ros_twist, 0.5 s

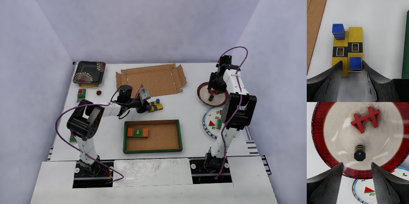R 416 -385 106, 33 -10 -94, -31 -95 -1, 47. L 354 11 49, 23 -88 -41, -97 -25 0, 34. Camera -158 4 953, 51 -2 -86, -3 -100 1

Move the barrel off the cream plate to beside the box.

right_twist: {linear: {x: -0.011, y: -0.005, z: -0.017}, angular: {x: 0.00, y: 0.07, z: -0.01}}
right_gripper: {position: 0.048}
left_twist: {linear: {x: 0.000, y: 0.005, z: 0.084}, angular: {x: 0.11, y: 0.31, z: 0.24}}
left_gripper: {position: 0.034}
